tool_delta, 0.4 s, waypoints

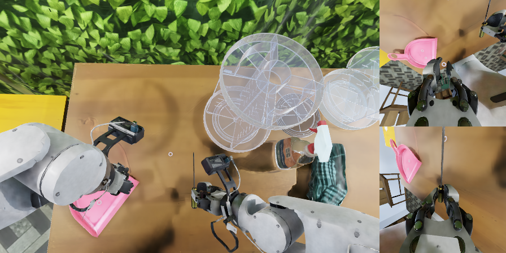R 63 648 1, -60 75 26, 79 55 27, 14. L -114 538 23, 17 98 -6, 89 -18 -43, 10. Camera 720, 7 96 29, 100 -7 0

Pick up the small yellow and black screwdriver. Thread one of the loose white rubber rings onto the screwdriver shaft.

R517460546522525443486 L501475481498501496499
